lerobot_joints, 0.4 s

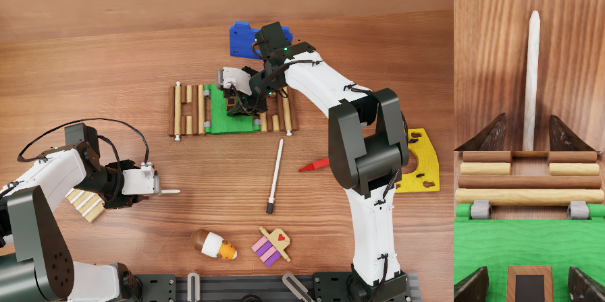R joints 20 137 104 -43 -38 -67, 439 21 37, -2 67 -74, 100 3 0, 59. L joints 14 95 41 -42 24 105, 223 235 18, 2 -40 -92, -100 -2 -1, 35. Camera 50 10 786, 33 3 -94, -1 -100 -4
{"right_j1.pos": 20.1, "right_j2.pos": 137.1, "right_j3.pos": 104.2, "right_j4.pos": -43.0, "right_j5.pos": -38.1, "right_j6.pos": -66.6, "right_grip.pos": 65, "left_j1.pos": 14.1, "left_j2.pos": 95.5, "left_j3.pos": 41.0, "left_j4.pos": -41.9, "left_j5.pos": 24.3, "left_j6.pos": 104.6, "left_grip.pos": 38}

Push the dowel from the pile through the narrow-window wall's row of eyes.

{"right_j1.pos": 20.0, "right_j2.pos": 137.3, "right_j3.pos": 104.6, "right_j4.pos": -43.0, "right_j5.pos": -38.1, "right_j6.pos": -66.6, "right_grip.pos": 64, "left_j1.pos": 13.7, "left_j2.pos": 96.0, "left_j3.pos": 41.0, "left_j4.pos": -41.8, "left_j5.pos": 24.3, "left_j6.pos": 104.8, "left_grip.pos": 39}
